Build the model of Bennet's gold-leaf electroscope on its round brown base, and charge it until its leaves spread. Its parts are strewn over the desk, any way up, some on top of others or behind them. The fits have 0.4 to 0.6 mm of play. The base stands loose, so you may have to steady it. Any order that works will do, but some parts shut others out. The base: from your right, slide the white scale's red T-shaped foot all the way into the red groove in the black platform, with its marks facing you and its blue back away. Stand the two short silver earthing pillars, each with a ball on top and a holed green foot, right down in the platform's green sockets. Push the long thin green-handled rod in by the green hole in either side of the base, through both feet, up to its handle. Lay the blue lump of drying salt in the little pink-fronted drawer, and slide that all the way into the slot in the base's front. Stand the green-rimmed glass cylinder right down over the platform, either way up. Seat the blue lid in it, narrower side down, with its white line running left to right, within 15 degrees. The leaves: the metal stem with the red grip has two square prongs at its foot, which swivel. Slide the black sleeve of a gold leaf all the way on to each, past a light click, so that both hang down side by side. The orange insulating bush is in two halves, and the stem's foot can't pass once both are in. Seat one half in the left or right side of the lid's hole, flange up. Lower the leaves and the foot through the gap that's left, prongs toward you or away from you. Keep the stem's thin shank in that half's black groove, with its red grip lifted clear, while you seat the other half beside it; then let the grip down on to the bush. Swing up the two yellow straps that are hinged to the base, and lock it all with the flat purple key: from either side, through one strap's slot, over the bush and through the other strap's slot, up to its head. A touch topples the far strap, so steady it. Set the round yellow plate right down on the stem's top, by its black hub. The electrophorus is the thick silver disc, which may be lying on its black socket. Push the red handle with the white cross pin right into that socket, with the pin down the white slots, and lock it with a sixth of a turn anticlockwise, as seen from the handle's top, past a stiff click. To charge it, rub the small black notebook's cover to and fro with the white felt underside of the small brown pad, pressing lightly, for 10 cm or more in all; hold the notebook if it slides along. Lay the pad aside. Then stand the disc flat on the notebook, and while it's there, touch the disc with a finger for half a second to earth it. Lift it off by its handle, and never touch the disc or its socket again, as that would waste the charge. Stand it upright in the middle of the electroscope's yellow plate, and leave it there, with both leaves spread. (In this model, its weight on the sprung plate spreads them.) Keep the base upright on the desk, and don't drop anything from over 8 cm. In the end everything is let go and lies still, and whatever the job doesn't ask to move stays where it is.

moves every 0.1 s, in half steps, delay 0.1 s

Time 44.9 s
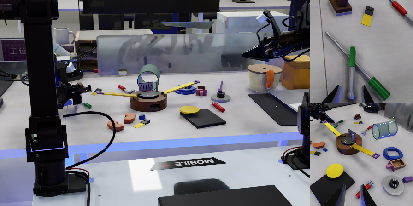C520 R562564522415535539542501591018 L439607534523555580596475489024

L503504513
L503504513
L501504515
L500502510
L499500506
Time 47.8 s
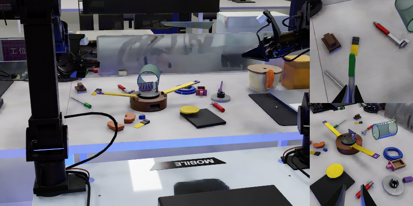C520 R562564522415534539542501591018 L445586542521560578597500475006

L554472505494554589495
L558494504493562595495
L558498504493566596495
L553494501494564591495
L547492497495558583495
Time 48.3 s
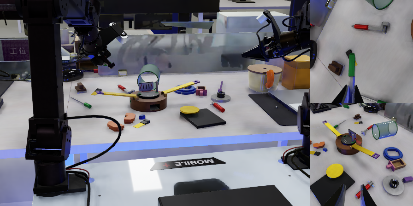C520 R562564522415534539542501591018 L459579544510572569555553436006

L546486493493562584495
L553480490492566590495
L556476485490572592495
L553476480487572593495
L549484477487572593495
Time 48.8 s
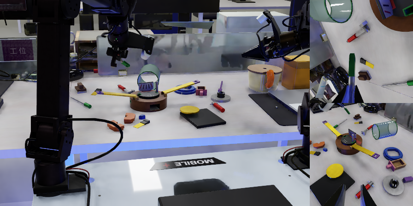C520 R562564522415534539542501591018 L472574542495577564475561425006

L552492476487572593495
L545528479487564585495
L539556479488558577495
L530574484489546565495
L525574487493540554495
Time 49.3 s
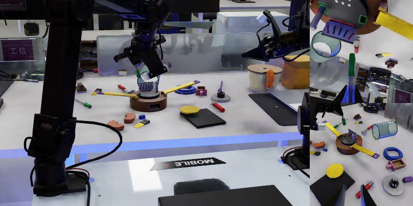C520 R562564522415534539542501591018 L484579538479574564414517452006

L511550494498522530495
L502528500501508515495
L499506506
L497502504
hold
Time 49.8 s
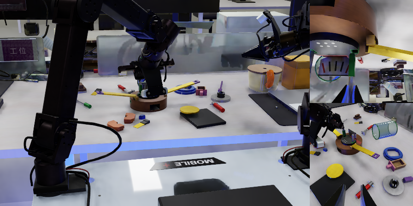C520 R562564522415534539542501591018 L487588537476572565407501464006

hold
hold
hold
hold
hold
hold
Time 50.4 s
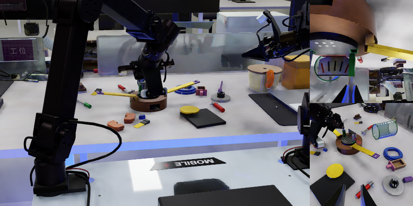C520 R562564522415534539542501591018 L486588537475571565407500464006

hold
L498502500
L498506500502500500495
L498504500
hold
L502500502
hold
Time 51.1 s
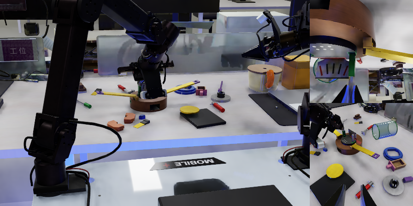C520 R562564522415534539542501591018 L486589537474571566407500464006

L500504500
L500506500
L500508500
L502510500
L502514500
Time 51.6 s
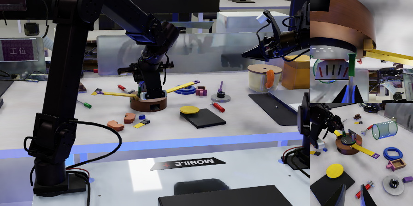C520 R562564522415534539541501591018 L486589537474571566407500464006

L502516500
L502518500
L500518500
L500518500
L502518500
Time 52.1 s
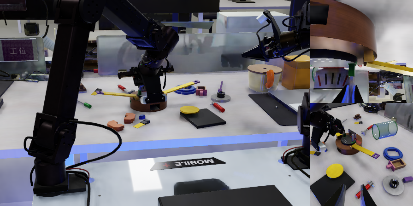C520 R562564522415534539541501591018 L486593537474570566407500464006

L502520500
L502520500
L500512500
L500506500
hold
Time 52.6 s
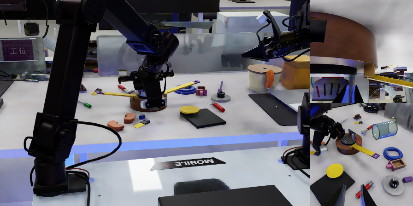C520 R562564522415534539541501591018 L486596537474570566407500463006

hold
L500502500498502498514
L502502500498502500513
L502502498500500500509
hold
hold
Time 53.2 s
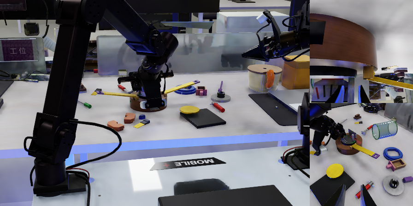C520 R562564522415534539541501591018 L486596537474571566407500464017

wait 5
L504486489500500500540
L509474475500500498540
L515444468502492490540
L517420469506484483537
L512394492511468464525
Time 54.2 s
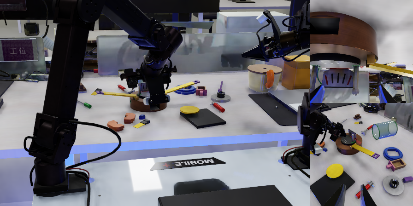C520 R562564522415534539541501591018 L489590533475571566407503462070

L505382515515456448510
L502410531518444432500
L502446531517438424500
L507486536517434416500
L510504543518432412500
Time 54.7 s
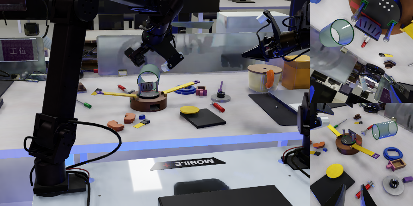C520 R562564522415534539541501591018 L491570538481570568439546435087

L511508555520426402500
L512504562523420395500
L512500562521422394500
L511498557520428400500
L507496557518432402500
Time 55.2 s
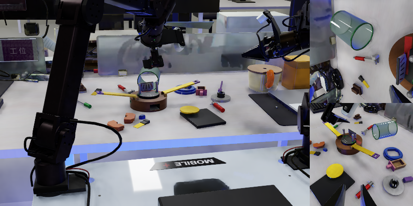C520 R562564522415534539541501591018 L493574549491570571527570434087

L505496558516434401500
L505508556515438405500
L505522556512442409500
L506562550510450418500
L503594544509456426500
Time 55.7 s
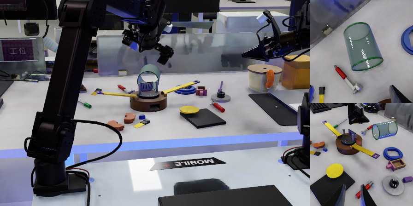C520 R562564522415534539541501591018 L494579562500565576590533472087

L501588533508466442500
L503560527508476453500
L504518519508486471500
L504500511507494485500
L505490505506500493500
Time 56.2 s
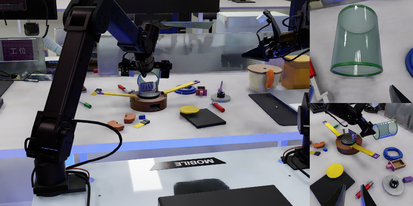C520 R562564522415534539541501591018 L494596567504562578600502494087

L505492503
L504490503
L504490503
L504492503
L502492502
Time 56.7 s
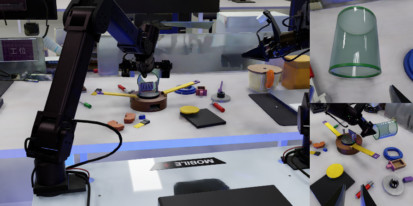C520 R562564522415534539541501591018 L495595567505561579600500494087

L500494502
L500494502
L500496502
hold
hold
